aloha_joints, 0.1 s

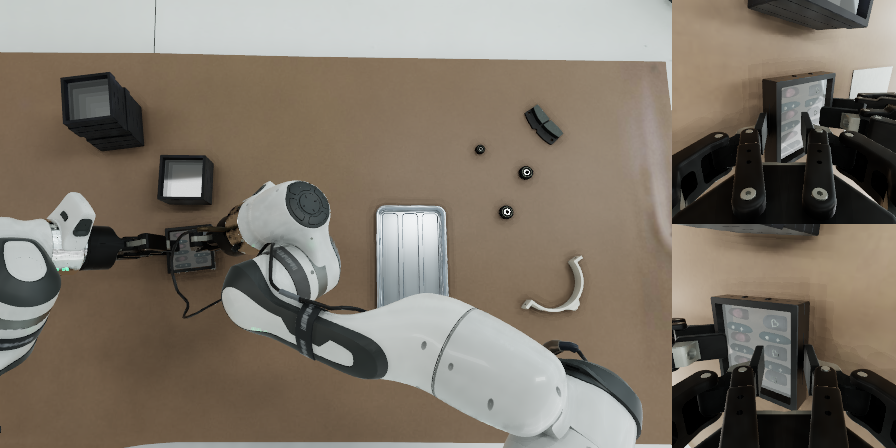R joints 22 50 31 -82 15 149 21, 513 235 35, -8 60 -79, 9 -79 -61, 34. L joints 0 6 -2 -135 -54 132 34, 507 310 43, 7 -60 -80, 11 -79 61, 34. Camera 427 7 886, 15 -3 -99, 0 -100 3
[-0.008, 0.106, -0.028, -2.361, -0.942, 2.307, 0.601, 0.39, 0.385, 0.871, 0.536, -1.429, 0.262, 2.597, 0.365, 0.39]

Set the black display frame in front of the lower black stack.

[-0.005, 0.141, -0.030, -2.346, -0.965, 2.307, 0.641, 0.39, 0.386, 0.896, 0.540, -1.399, 0.261, 2.597, 0.352, 0.39]
